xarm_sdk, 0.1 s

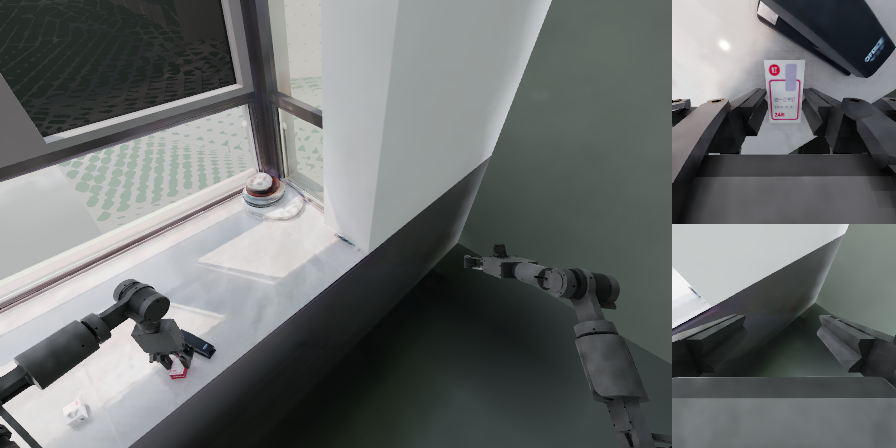R 752 -455 237, 76 0 -65, 2 -100 3, 74. L 515 445 34, -1 0 -100, 8 -100 0, 38. Base. Camera 104 -2 970, 74 -1 -68, 0 -100 1
right.set_servo_cartesian([752.1, -454.8, 237.0, 177.5, -49.2, 3.0])
right.set_gripper_position(850)
left.set_servo_cartesian([514.9, 444.9, 34.0, -179.8, 0.7, 4.8])
left.set_gripper_position(436)
base.move(0.0, 0.0, 0.0)

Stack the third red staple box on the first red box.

right.set_servo_cartesian([752.1, -454.8, 237.0, 177.5, -49.3, 2.9])
left.set_servo_cartesian([514.8, 444.9, 34.0, -179.8, 0.7, 4.8])
left.set_gripper_position(630)
